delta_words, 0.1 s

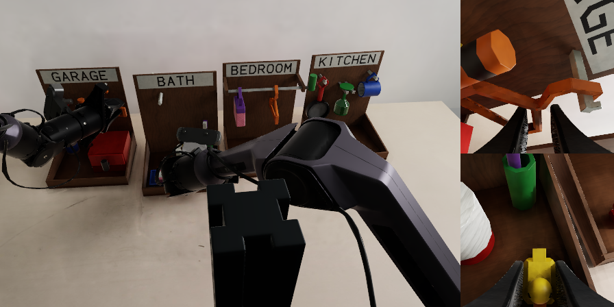R -54 554 570, 12 69 71, 99 -1 -17, 24. L -263 432 663, 39 22 90, 43 -90 3, 18. Camera 579, 0 65 76, 100 0 0

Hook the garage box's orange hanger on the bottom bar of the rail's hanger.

R left 3 down 4 near 1 ccw 1 close 11 L left 1 away 1 tipaway 0 close 18
